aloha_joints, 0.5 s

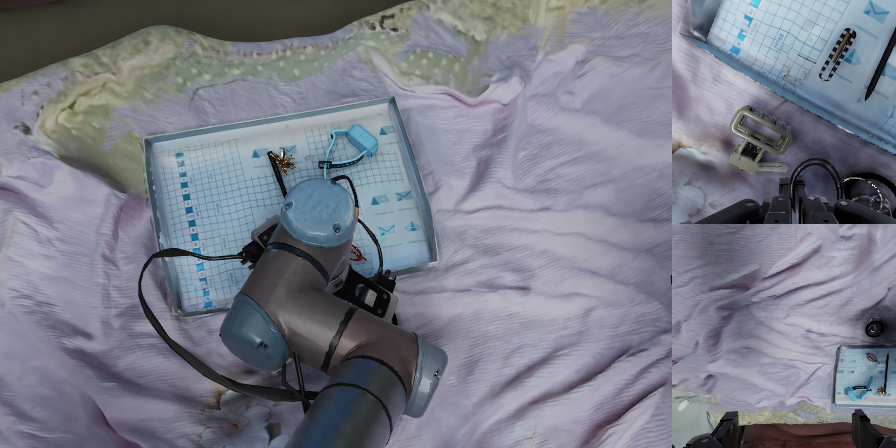R joints 45 -127 111 -94 -69 -40, 375 -333 456, 48 2 -88, 0 100 2, 88. L joints 51 -68 106 -120 -90 113, 496 50 90, -12 8 -99, 48 -87 -13, 6. Camera 126 94 1396, 36 -8 -93, -21 -98 0
[0.894, -1.184, 1.843, -2.088, -1.576, 1.964, 0.07, 0.790, -2.216, 1.940, -1.645, -1.211, -0.703, 1.00]

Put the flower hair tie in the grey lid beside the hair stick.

[1.008, -1.021, 1.578, -2.035, -1.586, 2.244, 0.00, 0.790, -2.216, 1.940, -1.645, -1.211, -0.703, 1.00]
